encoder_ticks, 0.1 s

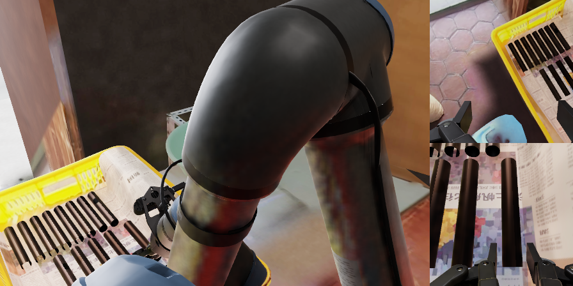R joints -48 -113 -143 20 81 12, 481 -51 18, 51 26 -82, 44 -90 -1, 33. L joints -46 -54 -111 -85 71 40, 374 308 413, 46 -1 -89, 0 -100 1, 87. Camera -156 -52 704, 83 -17 -54, -21 -98 0
1499,762,425,2272,2974,2183,33,1527,1431,786,1084,2856,2504,87

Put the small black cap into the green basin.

1498,775,425,2259,2975,2182,33,1527,1431,786,1084,2856,2504,87
